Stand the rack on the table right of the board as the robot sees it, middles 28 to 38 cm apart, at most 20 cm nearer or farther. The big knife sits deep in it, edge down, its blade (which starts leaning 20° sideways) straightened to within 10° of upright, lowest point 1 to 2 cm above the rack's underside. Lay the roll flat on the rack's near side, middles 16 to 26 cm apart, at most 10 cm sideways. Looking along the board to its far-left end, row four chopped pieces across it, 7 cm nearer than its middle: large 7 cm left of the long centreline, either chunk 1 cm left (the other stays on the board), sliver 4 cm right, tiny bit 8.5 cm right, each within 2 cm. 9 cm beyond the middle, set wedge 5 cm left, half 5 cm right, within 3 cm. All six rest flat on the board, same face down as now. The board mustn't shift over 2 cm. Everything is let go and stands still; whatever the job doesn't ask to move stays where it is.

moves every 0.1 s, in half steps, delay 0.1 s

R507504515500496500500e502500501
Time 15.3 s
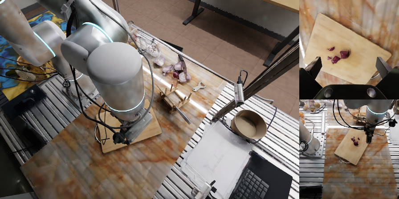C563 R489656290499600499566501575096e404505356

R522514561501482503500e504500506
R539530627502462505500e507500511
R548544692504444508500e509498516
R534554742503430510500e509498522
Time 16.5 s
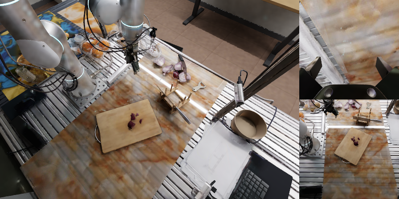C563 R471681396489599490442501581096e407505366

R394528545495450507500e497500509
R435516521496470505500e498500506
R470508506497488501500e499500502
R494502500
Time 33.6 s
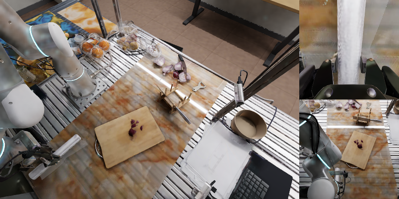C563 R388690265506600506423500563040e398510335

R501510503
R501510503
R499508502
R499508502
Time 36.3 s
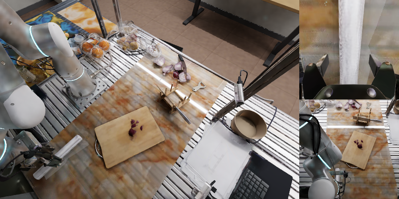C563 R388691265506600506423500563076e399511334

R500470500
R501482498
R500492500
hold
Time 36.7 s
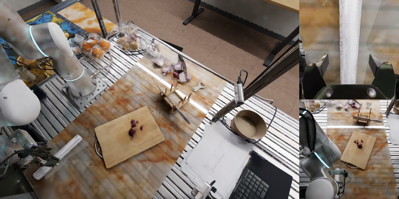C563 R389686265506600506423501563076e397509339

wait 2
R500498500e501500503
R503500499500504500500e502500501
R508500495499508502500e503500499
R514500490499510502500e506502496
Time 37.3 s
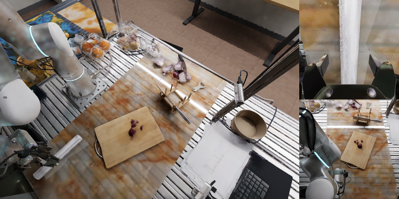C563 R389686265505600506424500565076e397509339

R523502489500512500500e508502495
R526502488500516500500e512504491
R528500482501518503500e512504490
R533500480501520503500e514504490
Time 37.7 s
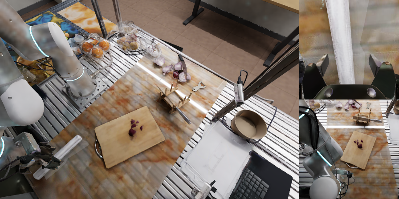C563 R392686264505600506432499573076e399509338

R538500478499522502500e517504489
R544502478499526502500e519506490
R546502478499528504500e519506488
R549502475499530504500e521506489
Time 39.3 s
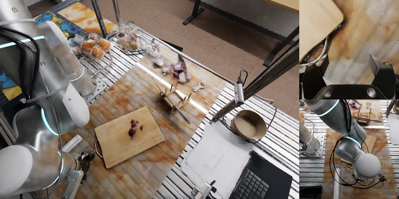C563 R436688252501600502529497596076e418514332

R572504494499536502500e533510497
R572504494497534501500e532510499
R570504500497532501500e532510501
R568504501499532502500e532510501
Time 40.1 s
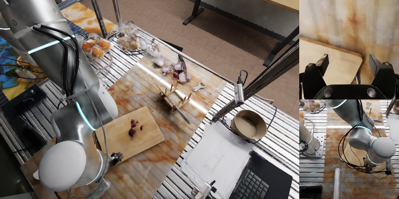C563 R461690253500600501573500568076e429518332

R551504506498524499500e524508504
R549504505498520499500e522508504
R543502505500518500500e518508502
R537502503500516500500e516506502
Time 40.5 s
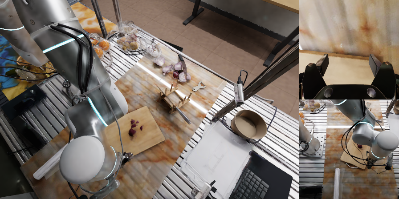C563 R470691255500600500584500554076e433519333

R533502503498514499500e514506503
R528502504498512499500e512504502
R519502505500508500500e510504502
R512502502e506504500
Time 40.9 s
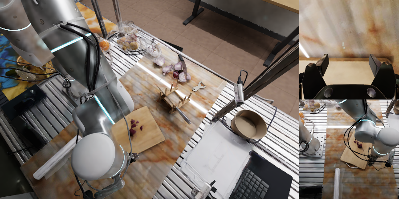C563 R476691256500600500589500545076e435520334

R507500498e504502499
hold
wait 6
R500512500
R499524502
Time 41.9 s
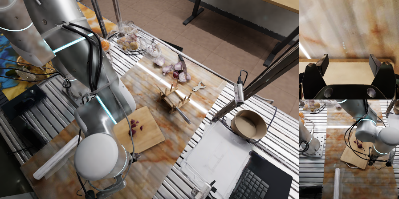C563 R477691256500600500590500544076e436520334

R499532502
R499534504
R497532503
R495520509
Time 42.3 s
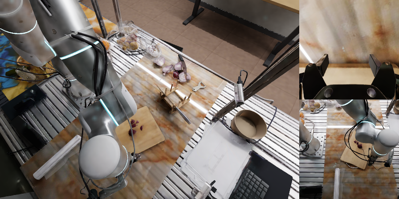C563 R477697256500600500590500544076e439523332

R492508516
R489502526500502500500
R486500533500504500500
R484500532500506500500
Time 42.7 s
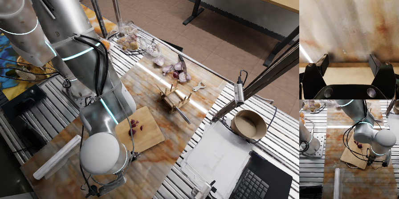C563 R476699258500600499590500543076e440523332

R482502532501506503500
R483502530501504503500
R486500527500504500500
R485500524
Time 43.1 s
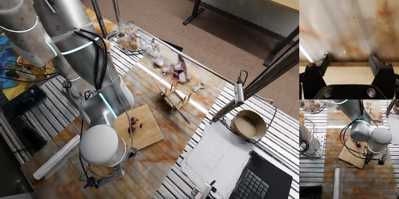C563 R474699263500600499592501540076e439521335

R486502522502504501500
R488502521
R489500519
R489500517500502500500
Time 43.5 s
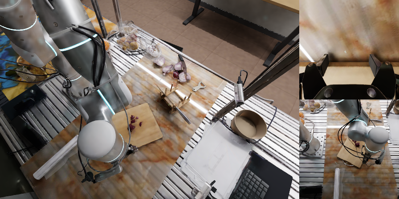C563 R472699266500600500593500538076e438520336

R490500516
R490502516500504500500
R491502514
R491502514
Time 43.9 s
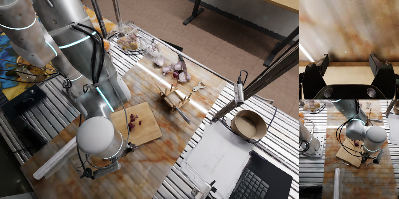C563 R471699268500600499593500536076e438520337

R493500512
R493500512502502501500
R493500512
R494500511
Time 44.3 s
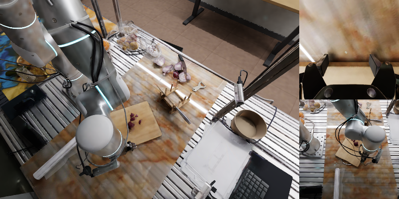C563 R470699270500600499594500535076e437519338

R494500511
R494500511500502500500
R494502511
R493502512
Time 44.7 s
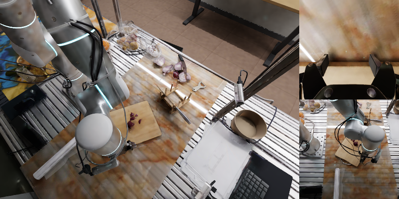C563 R470699271500600499594500535076e437519338

R494500511
R494500511502502501500
R494500511
R494500511
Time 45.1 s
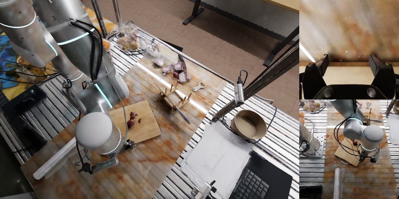C563 R469699272500600500594500534076e437518339

R495500507
R496500505
R496500505
R496500505
R496500505
R497500503
R497500503
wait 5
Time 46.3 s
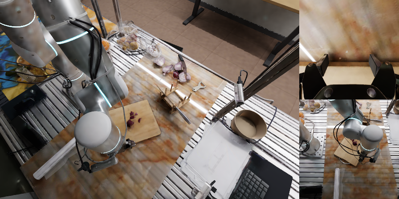C563 R469699273500600500594500534076e436518339

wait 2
R500490500
R501478496
R505468493
R505466491
R505476491
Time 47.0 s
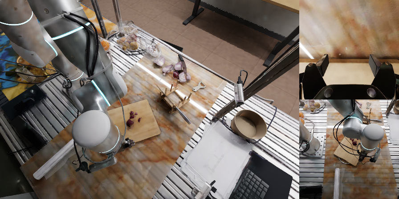C563 R468695273499600501594500533076e434516341

R505490493
R503498497
R503498497
R501498496
R501498496
R503498497
R501498496
R501498496
R501498496
R501498496
R501498496
R503498497
R503498497
hold
R530494506e506500506
R600480534500492500500e515500518
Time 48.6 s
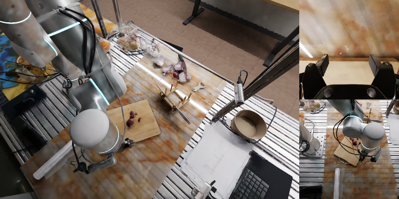C563 R469693273499600500594500533076e433515342

R694458576501478498500e524500534
R768432629501468496500e530500547
R691448595499478496500e520500533
R695436624500476494500e519500537
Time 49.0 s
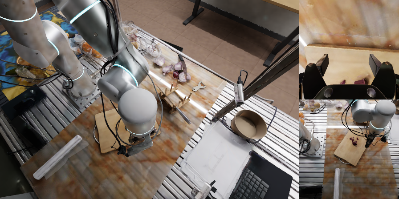C563 R502685289498600501590501544076e436515348

R696422671500478500500e522502544
R669434638498476495500e517500536
R652430649498478493500e513500535
R610436638498488499500e512500532
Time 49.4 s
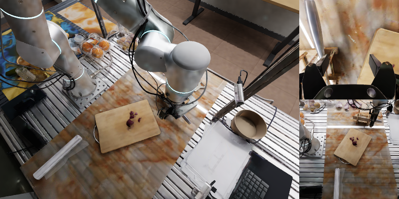C563 R532673316498600501584501554076e439515356

R608438635498484495500e510500531
R560466575499490496500e503500516
R512492513
R500500494
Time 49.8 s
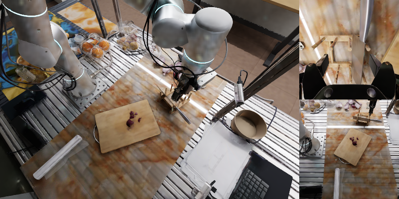C563 R546665335500600500580501560076e441515360

R501502496
hold
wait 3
R501500498500500500460
R501500498500500500460
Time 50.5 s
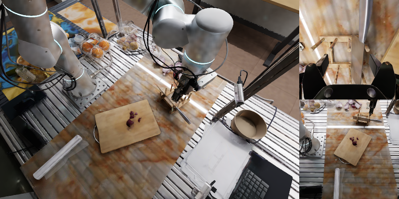C563 R546665334499600500580501560076e441515360

R500500500500500500460
R500500500500500500472
R500500500500500500489
R500500500500500500494
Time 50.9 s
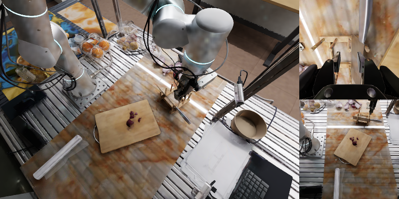C563 R546665334499600500580501560031e441515360

hold
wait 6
R500512500
R500524500
R496532499
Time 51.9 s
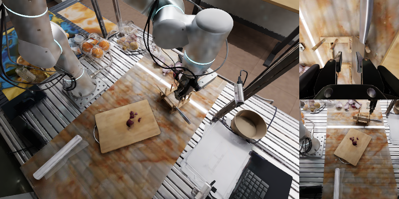C563 R547666334500600500580500560028e442516360

R492534499
R494530500
R496528501
R496522501
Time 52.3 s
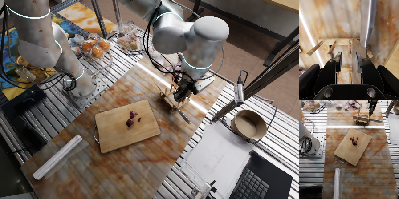C563 R547671334500600499580500560028e444517359

R495520502
R496520501
R496520501
R495518502
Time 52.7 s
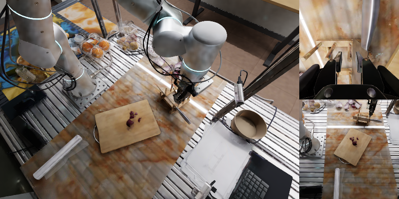C563 R547674334500600499580500560028e446518359

R495516502
R497514503
R497514503
R497514501
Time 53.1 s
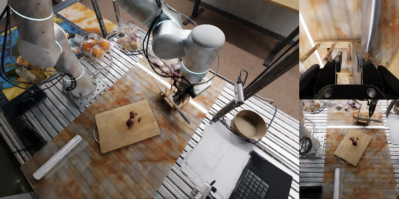C563 R547677334500600499580501560028e447519359

R497512503
R495510502
R497510503
R497510503
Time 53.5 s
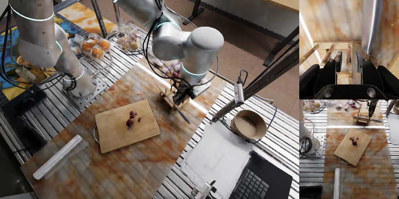C563 R547678334500600499580501560028e448520359

R497510503
R497510503
R497510503
R497510503
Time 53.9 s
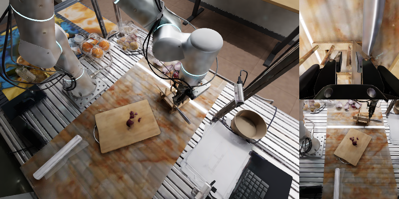C563 R547679334500600499580501560028e449520359

R497510503
R497510503
R497508503
R497508503
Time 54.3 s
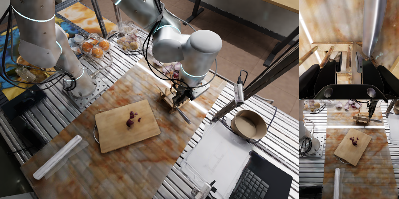C563 R547681334500600499580501559028e450520359

R499506504
R497504503
R497504503
R499502504
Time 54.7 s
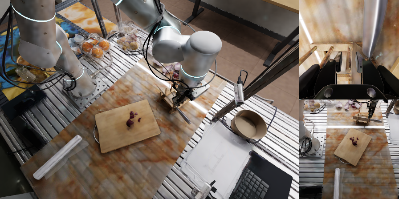C563 R547681334500600499580501560028e450521359

R499502504
R499502504
R499502504
R499502504
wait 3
R500500500500500500472
R500500500500500500472
R500500500500500500474
R500500500500500500490
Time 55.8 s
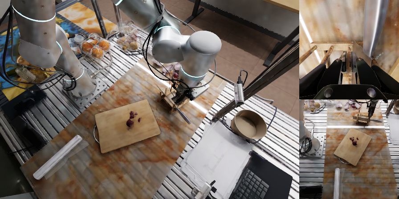C563 R547681334499600500580501560011e450521359

R500500500500500500490
R500500500500500500490
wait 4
R500496500
R500490500
R500478500
R503468499
R507460498
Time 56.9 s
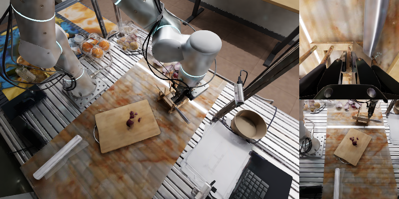C563 R545680334498600500580502560010e449520359

R509458499
R511460500
R511472498
R511484498
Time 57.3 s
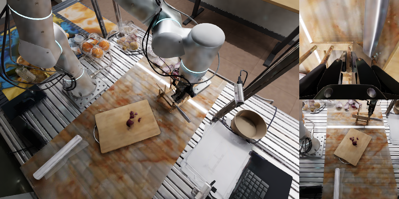C563 R545675334498600500580501560010e446518359

R507490498
R507492498
R507492498
R507492498
R507492498
R507492498
R504492499
R503494499
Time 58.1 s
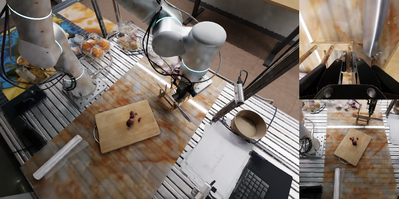C563 R546674334499600500580501560010e446518359

hold
hold
hold
R498498487e498500495
R487500447e494500481
